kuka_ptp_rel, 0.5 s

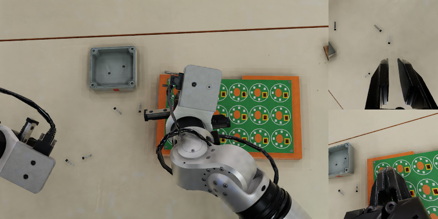R joints -47 -5 31 6 64 46 -61, 362 13 51, 75 9 -65, 11 -99 -1, 1. L joints -77 84 -94 18 -15 -34 -56, 261 235 55, 2 -29 -96, -87 47 -17, 14. Camera 163 -12 690, 26 9 -96, 1 -100 -8

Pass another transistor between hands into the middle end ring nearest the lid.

R: PTP_REL {A1 -0.15, A2 0.05, A3 -0.10, A4 0.04, A5 0.09, A6 0.11, A7 -0.08}
R: GRIP(0.0)
L: PTP_REL {A1 3.24, A2 -4.36, A3 3.76, A4 5.04, A5 4.72, A6 -0.89, A7 -4.35}
L: GRIP(13.9)
